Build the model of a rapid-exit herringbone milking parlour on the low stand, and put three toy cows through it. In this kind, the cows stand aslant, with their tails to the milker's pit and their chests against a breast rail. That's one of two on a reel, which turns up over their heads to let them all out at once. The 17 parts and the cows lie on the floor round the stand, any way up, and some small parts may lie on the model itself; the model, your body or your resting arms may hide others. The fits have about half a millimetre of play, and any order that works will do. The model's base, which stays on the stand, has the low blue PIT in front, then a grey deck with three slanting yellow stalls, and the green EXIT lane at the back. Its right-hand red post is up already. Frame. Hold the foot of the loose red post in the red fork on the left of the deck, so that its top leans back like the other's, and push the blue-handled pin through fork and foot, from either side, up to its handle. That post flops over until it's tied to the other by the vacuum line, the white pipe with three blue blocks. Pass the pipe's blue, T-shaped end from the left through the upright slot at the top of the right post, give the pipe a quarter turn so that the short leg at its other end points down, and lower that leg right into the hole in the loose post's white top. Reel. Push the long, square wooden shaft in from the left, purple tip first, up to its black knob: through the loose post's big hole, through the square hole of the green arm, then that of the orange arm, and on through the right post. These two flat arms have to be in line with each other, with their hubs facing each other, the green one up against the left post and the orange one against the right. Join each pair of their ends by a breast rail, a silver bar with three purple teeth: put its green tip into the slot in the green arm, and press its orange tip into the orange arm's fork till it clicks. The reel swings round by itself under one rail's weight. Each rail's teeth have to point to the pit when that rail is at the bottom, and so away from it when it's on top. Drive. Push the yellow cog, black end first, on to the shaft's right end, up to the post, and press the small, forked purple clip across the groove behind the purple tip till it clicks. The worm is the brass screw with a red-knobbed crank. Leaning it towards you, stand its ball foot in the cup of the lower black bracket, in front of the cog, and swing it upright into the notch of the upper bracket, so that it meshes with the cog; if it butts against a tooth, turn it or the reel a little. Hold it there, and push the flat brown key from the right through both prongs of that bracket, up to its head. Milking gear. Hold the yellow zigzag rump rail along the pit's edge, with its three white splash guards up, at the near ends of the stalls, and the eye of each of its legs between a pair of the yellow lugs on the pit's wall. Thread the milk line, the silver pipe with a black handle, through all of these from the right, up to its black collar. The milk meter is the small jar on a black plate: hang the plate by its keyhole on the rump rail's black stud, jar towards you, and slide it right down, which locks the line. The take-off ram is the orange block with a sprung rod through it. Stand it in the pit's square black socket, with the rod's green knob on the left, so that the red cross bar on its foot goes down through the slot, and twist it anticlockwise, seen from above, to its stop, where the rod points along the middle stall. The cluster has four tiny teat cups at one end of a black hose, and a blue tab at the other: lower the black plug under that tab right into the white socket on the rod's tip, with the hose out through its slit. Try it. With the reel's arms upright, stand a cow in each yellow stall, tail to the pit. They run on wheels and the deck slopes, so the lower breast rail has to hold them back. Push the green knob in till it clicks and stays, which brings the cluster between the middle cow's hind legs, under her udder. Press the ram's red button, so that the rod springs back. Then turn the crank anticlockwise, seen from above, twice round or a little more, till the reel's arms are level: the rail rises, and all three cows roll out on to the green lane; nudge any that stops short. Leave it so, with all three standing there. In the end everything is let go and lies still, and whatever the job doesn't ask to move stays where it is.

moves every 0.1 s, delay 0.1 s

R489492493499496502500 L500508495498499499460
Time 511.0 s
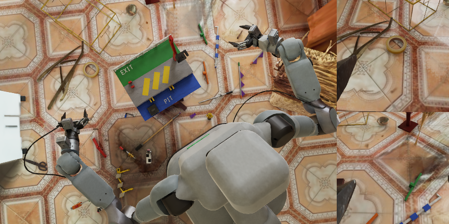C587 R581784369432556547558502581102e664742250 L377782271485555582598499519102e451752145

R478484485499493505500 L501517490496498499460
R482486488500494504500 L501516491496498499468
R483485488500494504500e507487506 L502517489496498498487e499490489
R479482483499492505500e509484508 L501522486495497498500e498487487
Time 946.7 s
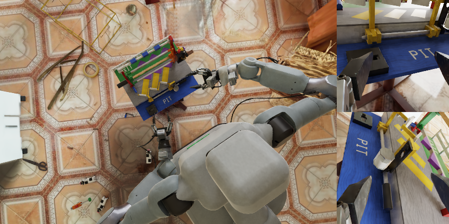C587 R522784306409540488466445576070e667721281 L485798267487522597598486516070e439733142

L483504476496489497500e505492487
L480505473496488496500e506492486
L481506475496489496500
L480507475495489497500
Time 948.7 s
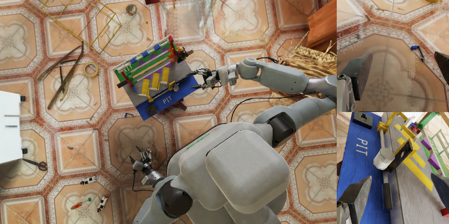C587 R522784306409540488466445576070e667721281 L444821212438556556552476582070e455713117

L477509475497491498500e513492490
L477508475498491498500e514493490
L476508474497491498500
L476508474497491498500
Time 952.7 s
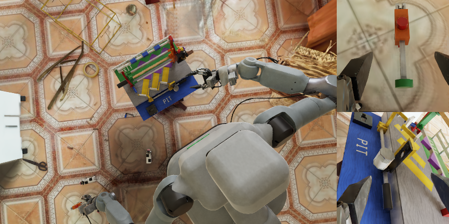C587 R522784306409540488466445576070e667721281 L362860123436571471457499590070e469741121

L493500498500499500500
L496499500
L497499502
L498499502
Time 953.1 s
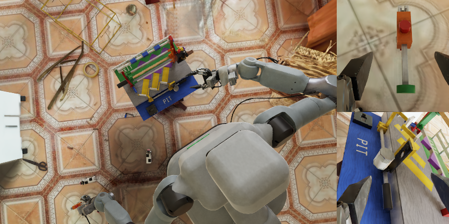C587 R522784306409540488466445576070e667721281 L361861122436571470456499590070e468742122

L498498501
L498498501
L498499501
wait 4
L491509497499500500486
L485516494499500500486
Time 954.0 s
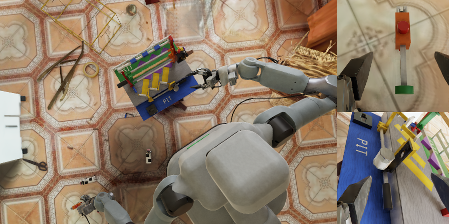C587 R522784306409540488466445576070e667721281 L359861122436571470456499590068e468743123

L486517492499499500490
L493513492
L496512494
L495511495
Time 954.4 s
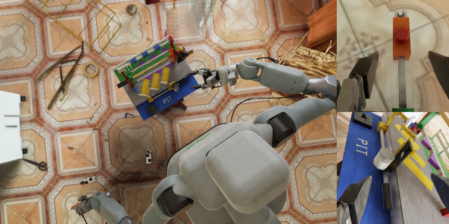C587 R522784306409540488466445576070e667721281 L354866121436570469456500590057e464748129

L496510495
L497508496
L498508497
L500507498
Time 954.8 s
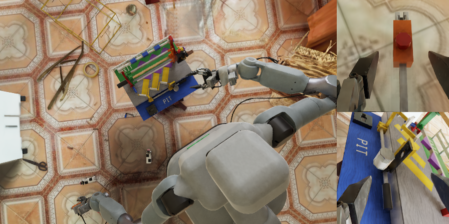C587 R522784306409540488466445576070e667721281 L351868119436570469456500590057e462750133

L500506498
L499507498
L498508498
L501506498
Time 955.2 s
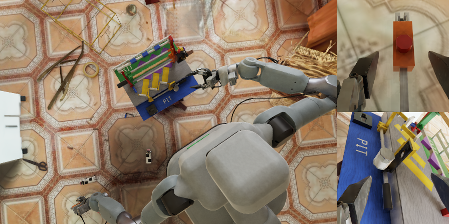C587 R522784306409540488466445576070e667721281 L349870118436570469456500590057e461752135

L503504499
L503503500
L503503501
L502503501
L502503501
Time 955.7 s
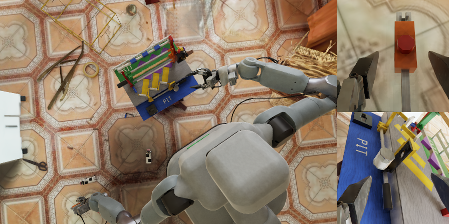C587 R522784306409540488466445576070e667721281 L349871118436570469456500590057e461752136

L502502500
hold
hold
L500500500500500499460
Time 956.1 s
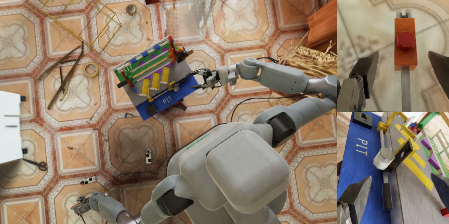C587 R522784306409540488466445576070e667721281 L350871118437571469456500590057e461753136

L500500500500500499460
L499499500500500500460
L499498500500500500473
L499498500500500500479
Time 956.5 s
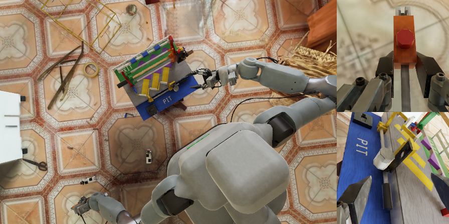C587 R522784306409540488466445576070e667721281 L350872118437571469456500590022e461753136

L499499499500500500479
L499499499500500500479
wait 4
R496502492501501502500 L500485500
R492504484501501503500 L500470499
R492504481499501503500 L498470501
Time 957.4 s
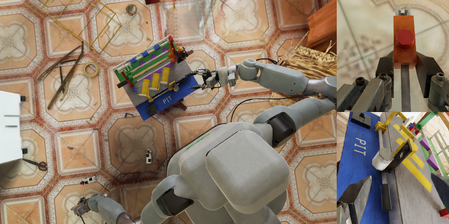C587 R521785305408539490468443576070e667723279 L350868117438571468455500589022e462750133

R491503483500501504500 L506476513500505500490
R489505480500501504500 L514478520499508500490
R489505477499501504500 L515477523499509500490
R489504479500501504500 L516478526500510499490
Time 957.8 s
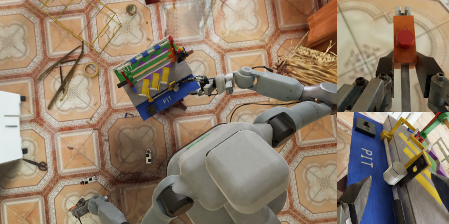C587 R517787297406534491472441576070e666730274 L353857121435571472461501592022e464740123

R489504479500502504500 L517479527499510499490
R489504479500502504500 L519480527499511499490
R493502485499501503500 L513487519500508500490e508487490
R493503486499501503500 L512487517500507500490e509488490
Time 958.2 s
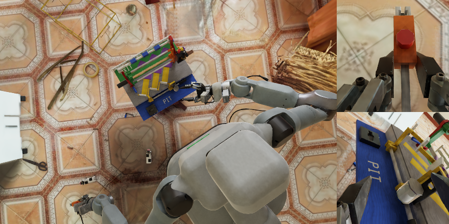C587 R513788290404528494477439576070e665736268 L359849131433571480475503597022e466729116

R491504482501501504500 L517484521499509499490
R490505478500501504500e495513488 L520481526499511499490
R494504486e497507495 L513487518500507500490
R493504487499501503500 L512487518500507500490
